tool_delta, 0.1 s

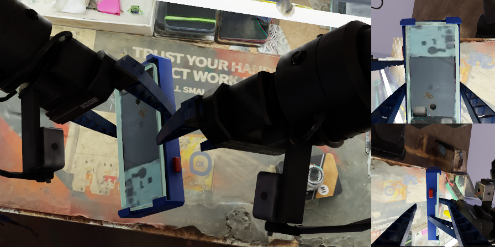R 2 566 94, -65 74 -15, -75 -66 1, 59. L -51 621 125, 73 59 -36, -66 73 -15, 88. Camera 789, 0 98 19, 100 0 0

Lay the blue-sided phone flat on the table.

R502446492520494496501 L484522511490489466487
